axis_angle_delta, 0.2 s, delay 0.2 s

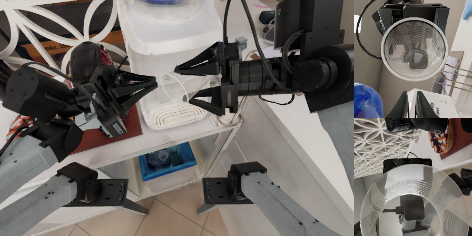R 127 -58 360, 17 95 -26, -18 -23 -96, 62. L 144 13 345, 10 -97 21, -16 -22 -96, 10. Camera -89 -38 571, 55 -1 -83, -1 -100 0

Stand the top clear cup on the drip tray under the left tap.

right position: -1.4 0.7 0.3; rotation: 0.14 0.09 0.99 5.7; gripper: 6.1
left position: -0.1 -0.5 -0.1; rotation: -0.11 -0.30 -0.95 2.0; gripper: 0.9
